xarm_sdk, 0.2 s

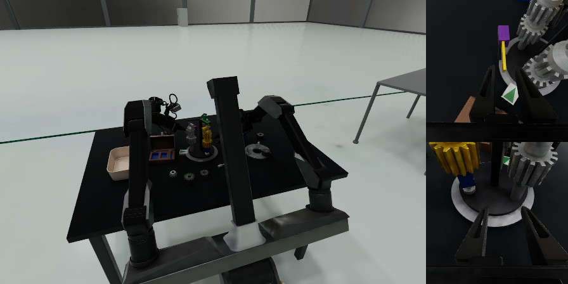R 448 -68 65, 7 93 -36, 99 -4 10, 39. L 500 102 135, 25 -78 -58, -95 -31 1, 24. Camera -512 246 680, 81 -25 -53, -29 -96 0
right.set_servo_cartesian([448.1, -67.8, 64.8, 164.6, -68.1, 102.3])
right.set_gripper_position(353)
left.set_servo_cartesian([500.0, 102.0, 134.7, 179.0, -54.7, -71.2])
left.set_gripper_position(215)

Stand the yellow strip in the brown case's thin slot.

right.set_servo_cartesian([460.8, -55.9, 59.6, 169.9, -68.9, 99.4])
right.set_gripper_position(363)
left.set_servo_cartesian([500.1, 102.0, 134.8, 179.0, -54.7, -71.2])
left.set_gripper_position(221)
